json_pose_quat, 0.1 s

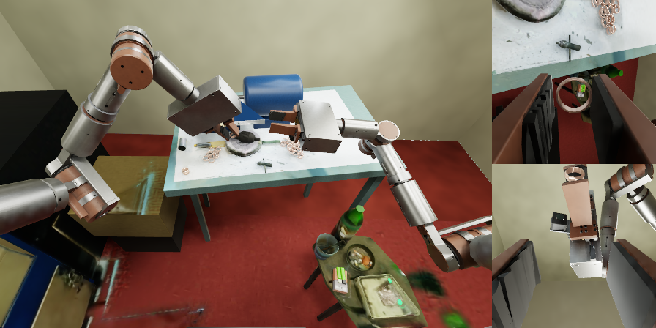R 607 -74 218, 4 100 9, -100 4 0, 40. L 606 38 184, 18 -52 -84, -3 -85 52, 21. Base. Head 0 49. Camera 152 -2 589, 65 0 -76, 0 -100 0
{"right": {"position": [0.607, -0.074, 0.218], "rotation": [0.530, -0.468, 0.487, 0.513], "gripper": 0.040}, "left": {"position": [0.606, 0.038, 0.184], "rotation": [0.271, 0.958, 0.010, 0.089], "gripper": 0.021}, "base": [0.000, 0.000, 0.000], "head": [0.000, 0.849]}

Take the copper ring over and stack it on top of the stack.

{"right": {"position": [0.609, -0.080, 0.229], "rotation": [0.535, -0.468, 0.484, 0.510]}, "left": {"gripper": 0.000}, "base": [0.000, 0.000, -0.001], "head": [0.000, 0.846]}
